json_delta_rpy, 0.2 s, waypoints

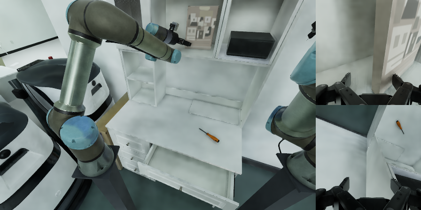R 380 -500 670, 48 2 -88, -3 100 1, 88. L 732 18 542, 58 -71 -41, -78 -63 0, 88. Camera -313 119 870, 76 8 -65, 8 -100 -4

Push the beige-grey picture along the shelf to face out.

{"left": {"position": {"x": 17.4, "y": 0.5, "z": -2.1}, "rotation": {"roll": 0.0, "pitch": 0.0, "yaw": 0.9}}}
